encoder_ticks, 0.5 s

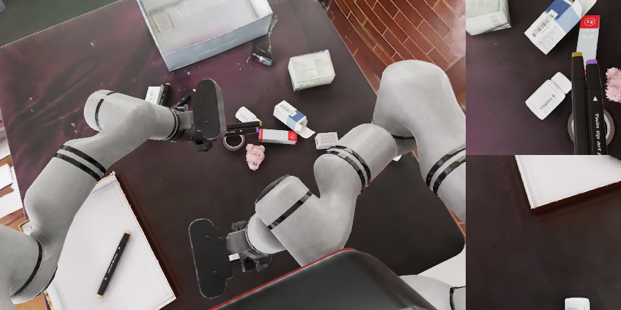R joints 63 106 -136 -118 -118 -93 205, 148 0 118, -3 20 -98, 99 -15 -6, 47. L joints -72 -105 130 48 100 59 -114, 411 -42 79, 11 -39 -91, -93 28 -24, 26. Camera 156 1 751, 26 -10 -96, -40 -92 -1
2766,3259,497,707,702,993,4375,47,1225,850,3524,2594,3185,2716,748,26

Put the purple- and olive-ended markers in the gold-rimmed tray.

2741,3226,506,699,696,993,4386,48,1287,909,3533,2685,3192,2735,736,0
